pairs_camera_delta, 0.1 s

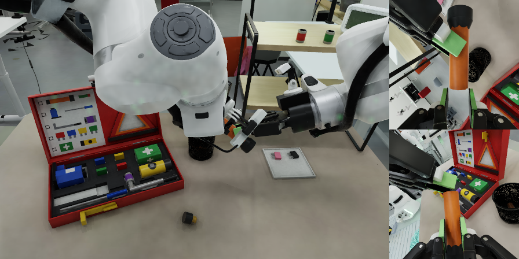R 102 5 633, -94 26 20, 13 -25 96, 26. L 37 -39 624, 16 20 97, -63 78 -6, 30. Camera 582, 3 -79 -61

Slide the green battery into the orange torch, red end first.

R: rotation rx=+0.0 ry=-0.1 rz=-0.1 grip=-26 | L: position x=-7 y=-5 z=-4 rotation rx=-0.1 ry=-0.4 rz=+0.4 grip=+1
